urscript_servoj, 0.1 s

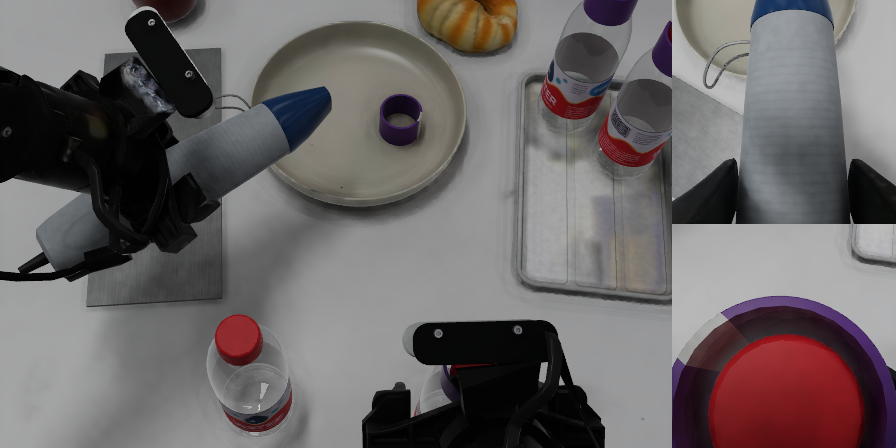R joints 71 81 -35 -52 42 96, 197 -100 111, 57 10 -82, 18 -98 1, 84. L joints -28 87 -56 -8 34 29, 324 131 147, 38 -28 -88, -73 -68 -10, 54. Camera 30 -34 688, 45 7 -89, 16 -99 0
servoj([1.2311, 1.4134, -0.6190, -0.9010, 0.7258, 1.6833]) # right
rq_move(41) # right
servoj([-0.4823, 1.5184, -0.9807, -0.1414, 0.5996, 0.5059]) # left
rq_move(116) # left

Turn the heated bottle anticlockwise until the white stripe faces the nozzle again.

servoj([1.2331, 1.4136, -0.6258, -0.9021, 0.7326, 1.6817]) # right
rq_move(38) # right
servoj([-0.4338, 1.4729, -1.0593, -0.3503, 0.7561, 1.0784]) # left
rq_move(179) # left
